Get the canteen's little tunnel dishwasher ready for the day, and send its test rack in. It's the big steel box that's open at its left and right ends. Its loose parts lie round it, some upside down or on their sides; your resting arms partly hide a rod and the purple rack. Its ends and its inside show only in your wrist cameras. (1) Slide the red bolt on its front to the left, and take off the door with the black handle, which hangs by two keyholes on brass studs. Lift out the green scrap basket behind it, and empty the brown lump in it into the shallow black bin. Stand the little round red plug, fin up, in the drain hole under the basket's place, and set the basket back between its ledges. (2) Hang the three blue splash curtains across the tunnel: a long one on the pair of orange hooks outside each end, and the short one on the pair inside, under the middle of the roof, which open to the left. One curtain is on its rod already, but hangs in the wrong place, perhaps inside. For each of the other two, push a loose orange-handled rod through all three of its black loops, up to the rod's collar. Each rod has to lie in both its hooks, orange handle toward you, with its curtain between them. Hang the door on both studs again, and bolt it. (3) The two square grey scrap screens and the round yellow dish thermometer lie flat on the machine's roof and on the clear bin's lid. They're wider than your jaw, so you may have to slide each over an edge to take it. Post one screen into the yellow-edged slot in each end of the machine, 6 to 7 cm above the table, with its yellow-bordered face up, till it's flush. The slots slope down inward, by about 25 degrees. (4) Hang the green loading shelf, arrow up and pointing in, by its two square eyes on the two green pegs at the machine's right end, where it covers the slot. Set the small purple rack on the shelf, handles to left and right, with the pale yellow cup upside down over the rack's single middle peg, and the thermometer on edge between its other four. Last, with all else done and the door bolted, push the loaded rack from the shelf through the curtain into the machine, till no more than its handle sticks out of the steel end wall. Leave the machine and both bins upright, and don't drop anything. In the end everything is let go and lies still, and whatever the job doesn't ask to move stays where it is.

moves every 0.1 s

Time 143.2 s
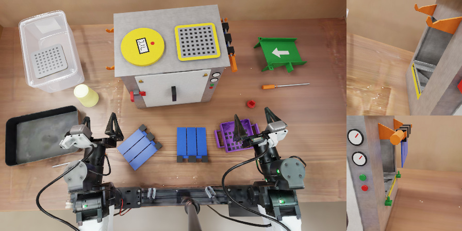C574 R561648297476500597597502524095 L444651293499506600595468503095

R500500500500500500460 L506502514496499504460
R500500500500500500460 L512504527493499508460
R500500500500500500465 L509512527489497509471
R500500500500500500483 L511512516491492513489
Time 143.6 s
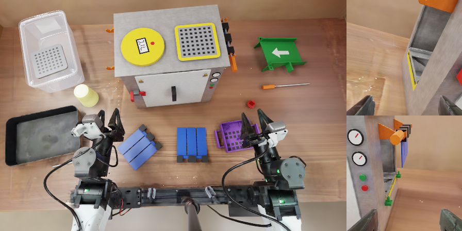C574 R561648297476500597597502524043 L451656300503516599596473501048

R500500500500500500491 L519501508497491517494
L514495505500491515500
R490498511498499499500 L508492502498488514500
R481496523496497499500 L510484501498488513500
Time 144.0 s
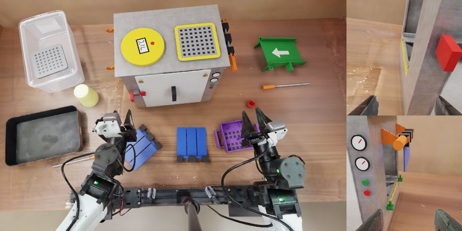C574 R560646297475498597597502525039 L459660300501521598599485502045

R476500529492498498500 L517479500498490512500
R473497523495501498500 L511479508499489510500
R468488516502503498500 L506478515500489507500
R470488512503505499500 L505480519500491504500
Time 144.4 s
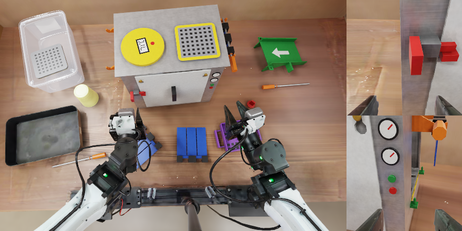C574 R545651304466508594594501534039 L466658302493528596600501507045

R473491507502508499500 L503482521502494501500
R472488502504510501500 L500487522503496499500
R472486499505511502500 L499491522503498499500
R473489498504514502500 L497491517
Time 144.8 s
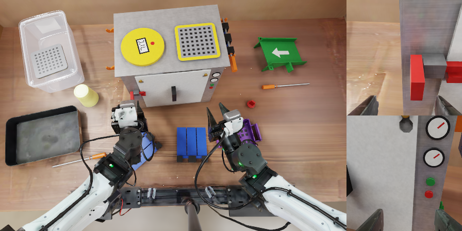C574 R532652302466508594594499534039 L466658307488528595599502512045

R473491497503516502500 L499490512
R474491496502516502500 L500487509
R474494497502516502500 L496487508
R473496497503515503500 L492487506
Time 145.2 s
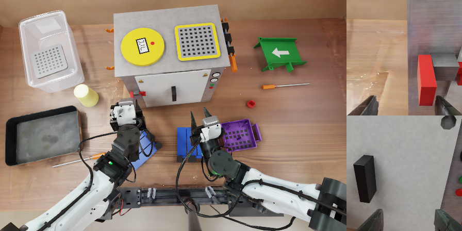C574 R519653299474507596596497526039 L464658308487529595599502513045

R471499497503514503500 L491487505503501499500
R470502495504513503500 L490490503
R468503493504511504500 L487495501
R468506492504510502500 L484496500
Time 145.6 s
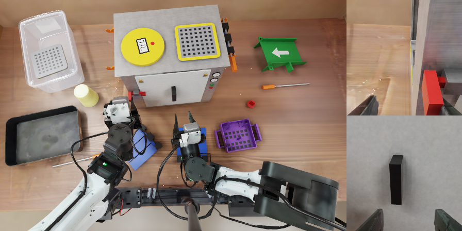C574 R507655297482502598598500518039 L460656309489527596599500511045

R481503495503508501500 L486498500
R493500498502506499500 L490498500
R500496500501505499500 L493499500
R498495500 L493499500
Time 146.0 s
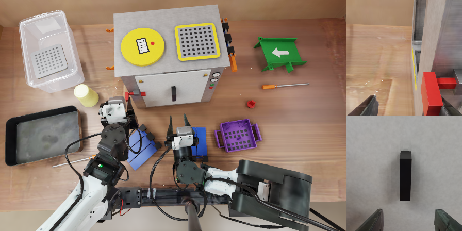C574 R505656296487500599599499513039 L459656309492527596600499509045

R496495500 L496497493
R495496500 L499496487500497502500
R496497500 L502491476501499501500
R497500500 L505487468502501500500
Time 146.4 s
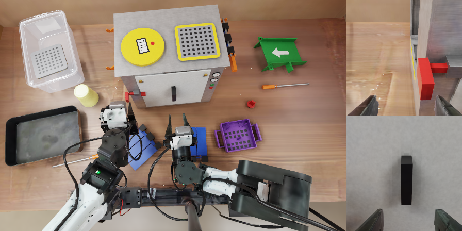C574 R504655296488500599599500512039 L460655303493529595600502506045

L500482470504508499500
L494480477505514498500
L494482482505521499500
L502484483504528500500
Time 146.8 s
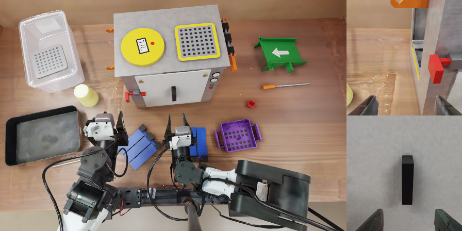C574 R504655296488500599599499512039 L454649295499525597600499501045

L512483483505533501500
L520480483506535501500
L525475484507535500500
L527474487508529501500
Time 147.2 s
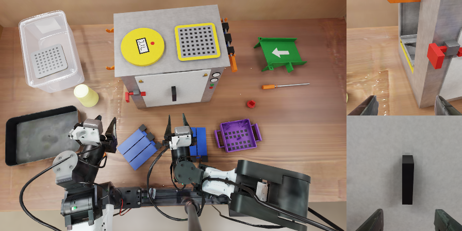C574 R504655296488500599599499512039 L452649291518524595598497482045

L525474488508526501500
L519479489506521501500
L512479489505518501500
L511479489506518501500
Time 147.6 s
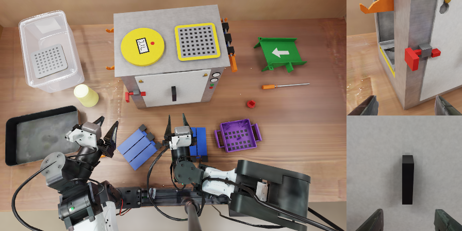C574 R504655296488500599599499512039 L454646289533522592594496467045

L509479490506517502500
L509480490506516502500
L510480493507513503500
L509482495507510503500
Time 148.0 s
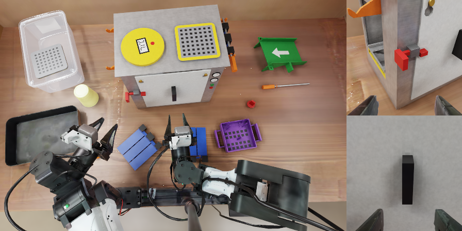C574 R504655296488500599599499512039 L455645287543520588590496457045

L507484497506507503500
L503486498505504502500
L502487499504503502500
L501487500503502502500
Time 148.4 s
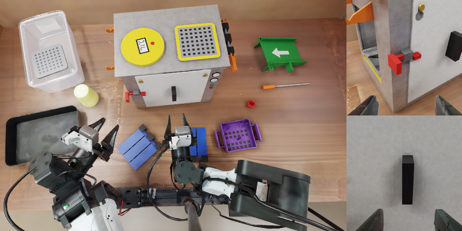C574 R504655296488500599599499512039 L456643286546518587589498454045

L501490500502502502500
L500494500
hold
hold
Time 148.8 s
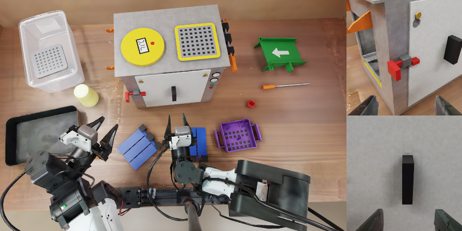C574 R504655296488500599599499512039 L456641286547518587588501453045

hold
hold
R499503514
R498505529
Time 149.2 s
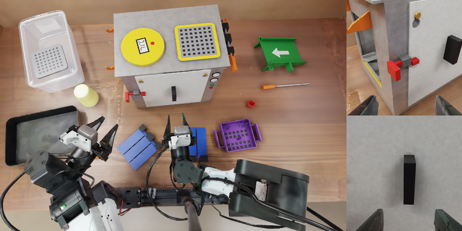C574 R504656298489500599599499511039 L456641286547518587588501452045

R498506535500500501500
R498505534
R496503528500498502500
R496502524500497502500
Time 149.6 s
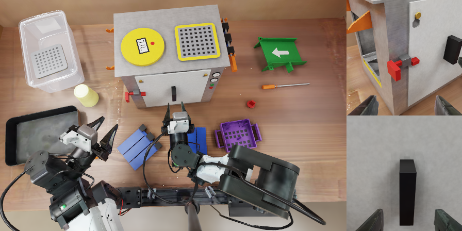C574 R503658308490500599599499510039 L456641286547518587588500452045

R497501517500498502500
R498501515
R499500514
R500500514
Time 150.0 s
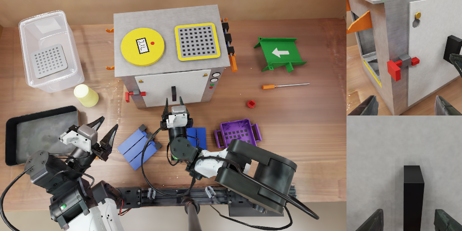C574 R502658312489500599599499511039 L456641286547518587588500452045

R501500513
R501500512
R501500513
R501500512
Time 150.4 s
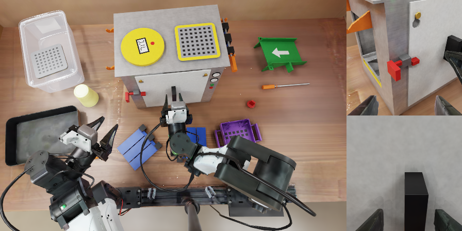C574 R501658315488500599599500512039 L456641286547518587588500452045

R502500509
R502501506
R502500505
R503500505
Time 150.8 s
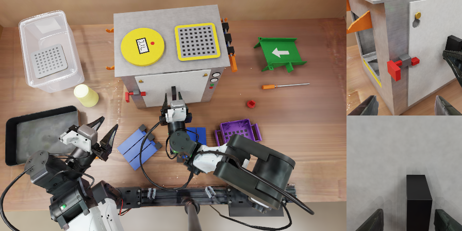C574 R501658316488500599599500512039 L456641286547518587588500452045

R503500505
R504500504
R503500503
R501501502
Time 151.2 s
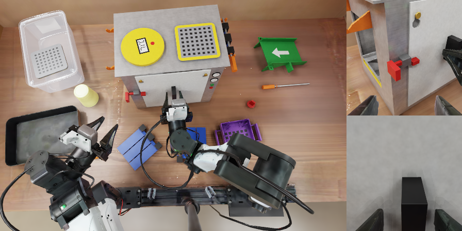C574 R502658317488500599599500512039 L456641286547518587588500452045

hold
hold
hold
R500499500501500500462
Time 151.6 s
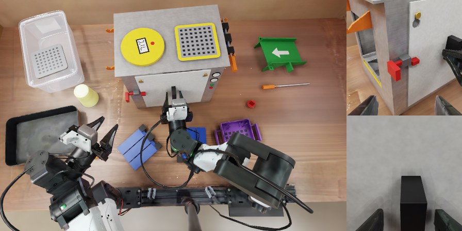C574 R502658317489500599599500511027 L456641286547518587588500452045

R500499500501500500462
R501499500501500500487
R500499499500499500487
R500499499500499500487
R500499499
R500499500
R500499500
R500499497
R500499495
R500498493
R501498492
R503494493
R503491494
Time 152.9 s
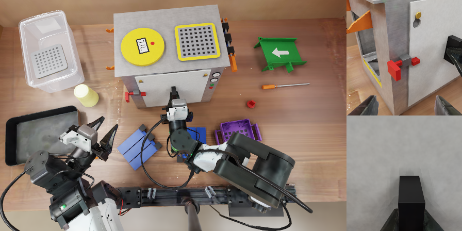C574 R502658317489500599599500511014 L456641286547518587588500453045

R503488494
R502485494
R502485496
R502486498
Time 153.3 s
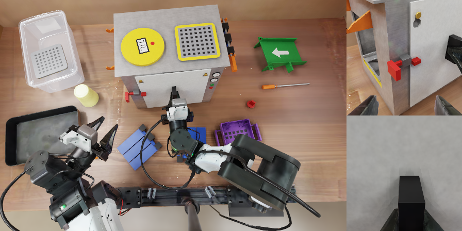C574 R502658317489502599599498511014 L456641286547518587588500453045

R501486499
R501486500
R500486500
R499486499
R499486499
R499486499
R499485499
R499486499
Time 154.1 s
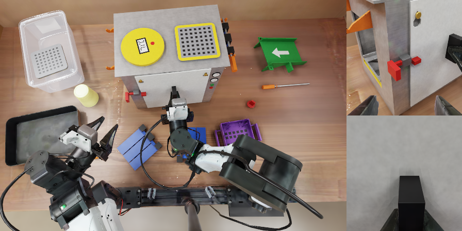C574 R502657317488502599599499512014 L456641286547518587588500453045

R499488499
R499490499
R500494499
R501496500
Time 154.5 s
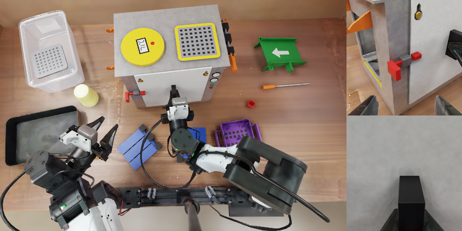C574 R502655316487501599599500513014 L456641286547518587588500453045

R501498501
R501499501
hold
R501499499
R500499498
R501500497
R501500495
R501500493499501500490
R501501491
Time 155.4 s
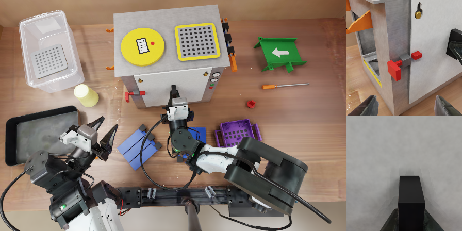C574 R502654316488501599599500512014 L456641286547518587588500453045

R502501492
R502502493
R502502493
R502502493
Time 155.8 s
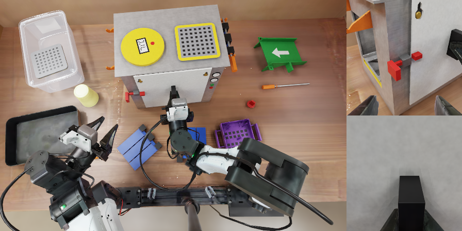C574 R502654315488501599599500512014 L456641286547518587588500453045

R502502494
R502502495
R502502496
R502503497
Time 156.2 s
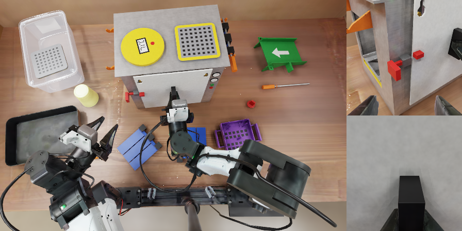C574 R502653314488500599599501512014 L456641286547518587588500453045

R503506499
R502505500
R501503500
R500502500
R500502501
R500502501
R500502500
R500502500
hold
R500502501
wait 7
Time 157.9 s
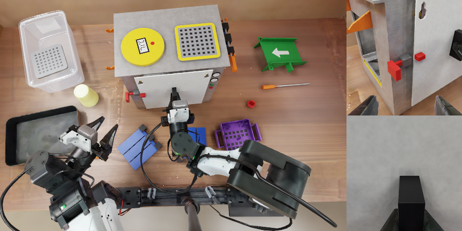C574 R502654314488501599599500512014 L456641286547518587588500453045

R508498488500502499490 L511508507497498500480
R515495475501504499490 L521515514494497500480
R521490467501506499490 L525523519491494499490
R530476475503509500490 L517534520489486498500
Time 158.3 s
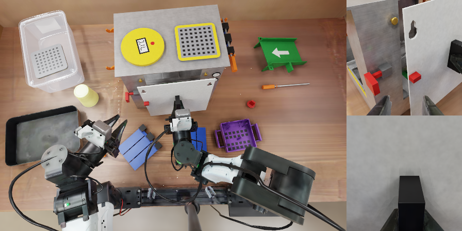C574 R506655307490502599599497510014 L467641289552519583585502447025

R539469486504513500490 L512537521489481498500
R545471493503515498490 L509540521490479499500
R535479495502512497490 L500534518491480499500
R535480495501512497490 L499533516492478500500
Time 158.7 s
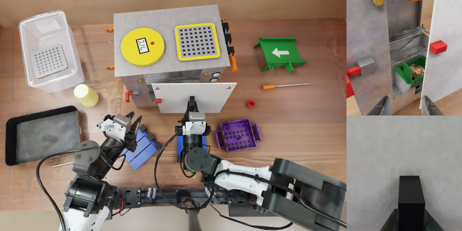C574 R517647304501499600600496499014 L474648294544524586589498455025

R538480495501512496490 L505529514495478501500
R544476494502514497490 L511532513494478501500
R535480496501512498490 L501531510494480502500
R535484496500512496490 L497527510496479502500
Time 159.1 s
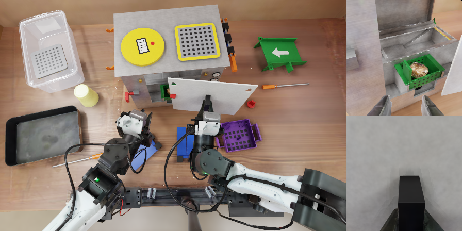C574 R528641302512497599599495488014 L481654298532528591595497468025

R539485495499513495490 L501520510499479501500
R546483494500515495490 L507522510498480501500
R536486495500512496490 L501517506498483501500
R536490496498512495490 L502508510502482499500
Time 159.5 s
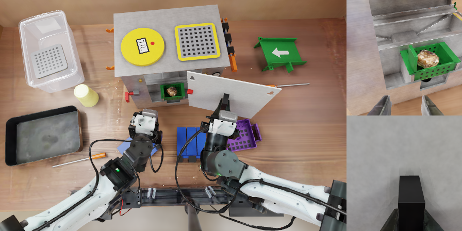C574 R540636301525497597596491475014 L484663301517533593598500482025

R538490495497513494490 L509502514505483498500
R545487494498515495490 L514506516504482499500
R534490495499512497490 L507509509502486500500
R534493497497513494490 L507506511505485498500
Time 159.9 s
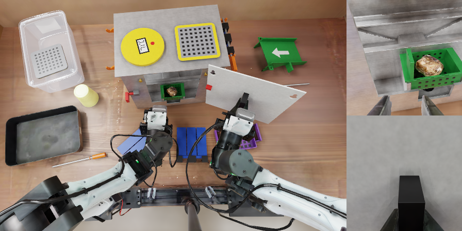C574 R552633300538497592592488462014 L489667306504532595600501496025

R537493498495514492490 L510509513506483499500
R539491498495514492490 L512515513505484501500
R540486500496515494490 L505507506504488500500
R540484503496516493490 L499498501504492499500
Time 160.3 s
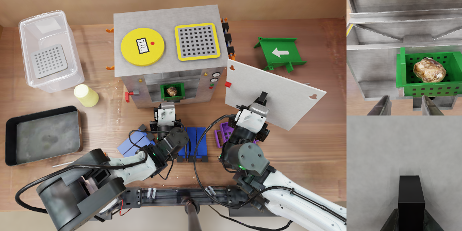C574 R566632300553498585582477448014 L493671311491529595600503508025

R533482505497513495490 L498494498504495498500
R530476510496511495490 L499496497503497499500
R530473515495510495490 L501497497
R528471516498508497490 L502497497
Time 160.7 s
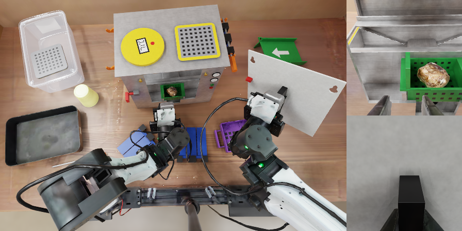C574 R578629302567500574568462438014 L492671311489527596599502511025

R527473521498506499490 L501498498
R526478526494504498490
R527480531492504498490
R516482524
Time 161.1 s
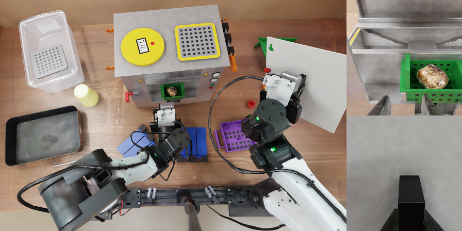C574 R589625309575504566560451436014 L492670310488526596599501512025

R516487525497499502490
R522491526493499503490
R529493531491500503490
R517489524497498504490
